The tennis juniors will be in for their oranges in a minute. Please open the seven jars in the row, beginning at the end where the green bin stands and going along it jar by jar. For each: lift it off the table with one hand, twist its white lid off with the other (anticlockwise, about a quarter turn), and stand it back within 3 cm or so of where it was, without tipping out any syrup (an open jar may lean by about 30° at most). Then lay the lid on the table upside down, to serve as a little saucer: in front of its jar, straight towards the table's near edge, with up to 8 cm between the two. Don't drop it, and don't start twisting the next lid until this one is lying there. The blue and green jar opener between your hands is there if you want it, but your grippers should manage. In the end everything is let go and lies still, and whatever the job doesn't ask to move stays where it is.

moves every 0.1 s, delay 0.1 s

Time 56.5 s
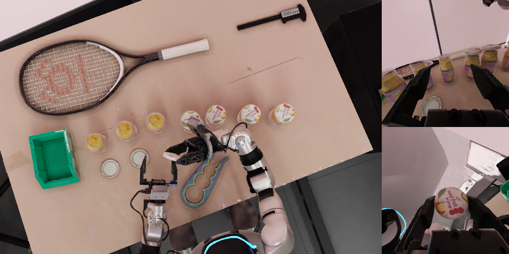C584 R486774258419451470443577529059e552804244 L477811260508481598598520496073e467817172

R488502498478485508490 L498425476528518522500
R485499496481486507490 L498436483524514518500
R482500494483488506490 L497447486520511515500
R485500494488491504490 L495464491514507510500
R490501496492494502490 L493475494509504507500
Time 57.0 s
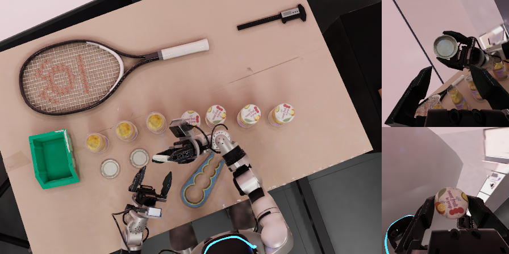C584 R480773257432432473431572494059e543801244 L479784251542456580584551484071e458809170

R495501498497497500490 L492487497505500503500
R497501498 L492493499
R498500497 L492497500
R498500497 L492497500
R498499497 L492497500
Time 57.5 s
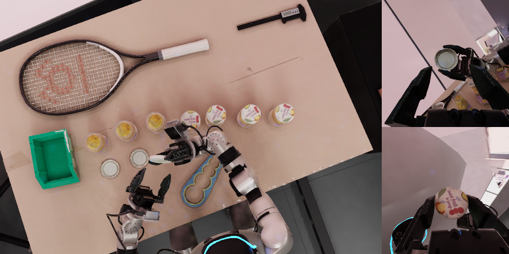C584 R479773257434430475430570488059e540799244 L479779250547454575581556484071e456808172

R498499497 L493498500
R499500498 L494499500
L496500500
L497500500
hold
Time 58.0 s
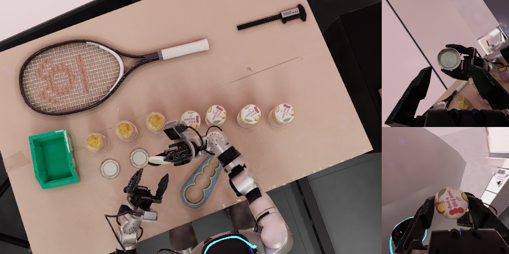C584 R478773256434430473430571488059e540799244 L477779250545453576582556486071e456808172

hold
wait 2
L504497506
L507494511
L512490520
L517488524
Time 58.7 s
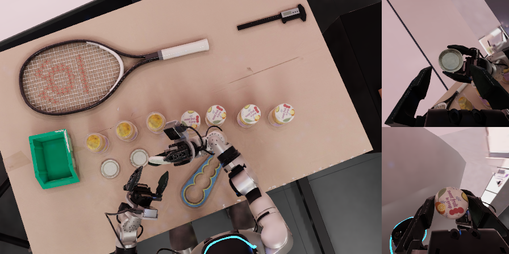C584 R478773256434430473430571488059e540799244 L479776253545452576582556487071e456808175

L515491522
L511496516
L506500508499500500473
L503500503499501500473
L502500500500501500484
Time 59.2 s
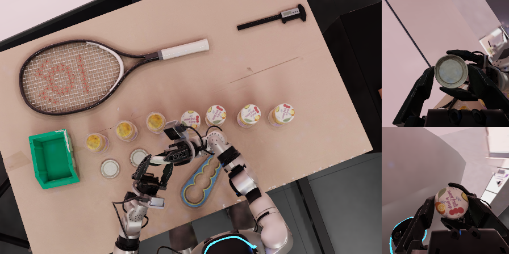C584 R478773256434430473430571488059e540799244 L482774259544453576582555486058e455808182

L502500500500501500486
R500499500500500500514 L502500500500501501486
R500499500500500500513 L502500500500501501486
R500499500500500500509 L502500501
hold
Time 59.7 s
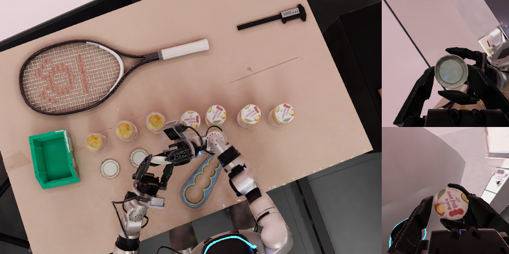C584 R478774256433430473431571488069e540799244 L483774259546454576582556485058e455808182

hold
hold
R502501501
R504503501
R514513506501501499500 L500500498
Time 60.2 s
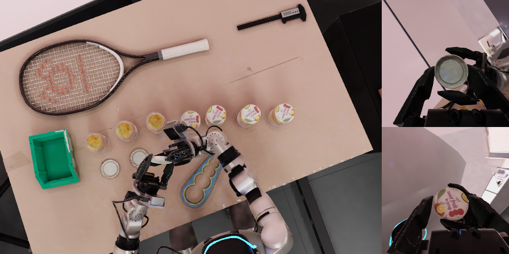C584 R479773257435429474429570488069e542799244 L483774259546454576582556485058e455808181

R522524509504502497500 L500500496500499499490
R535529511514506491500 L500504492496498499490
R543527513524509487500 L499507490493497498490
R545525509536513485500 L499526495480494495490
R536526499542512484500 L500540502471492492490
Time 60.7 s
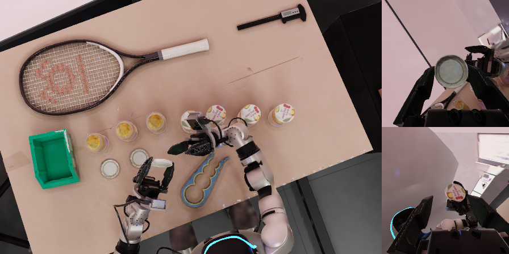C584 R493781263425442468437577510070e553800246 L482777257543459580583553484058e454807178

R537525497546513486500 L500555510462489491490
R538522497548512487500 L501562514459489490490
R543519499548511487500 L502570515457489489490
R545517501547511486500 L502573515456488489490
R548514505548513487500 L502579515455488490490
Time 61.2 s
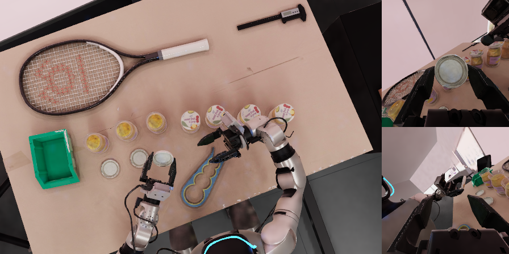C584 R512791263409489459461561569070e575797244 L482800263525503597593528476058e454806179

R548512505548512488500 L501583514454488491490
R541507506542511490500 L499584511454488493490
R534503507535509492500 L500582508455488494490
R524502507526507494500 L498572503467491497490
R522502508521507495500 L499565499478495498490
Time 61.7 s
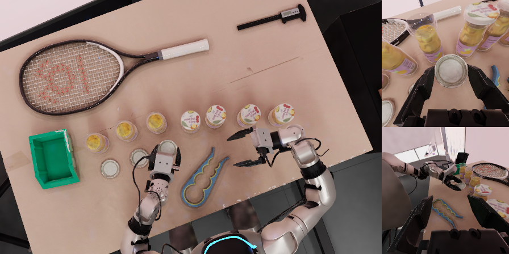C584 R531796264406526478481513597070e592792233 L484834270512561579599500485058e460811196

R514500506513505497500e511490489 L497548498490498500490
R508499506507504498500e507491494 L498532500497499501490
R504498504503502500500 L500515500500500501522
R503501503 L501504500501500500522
R504501503 L502501499500501500516
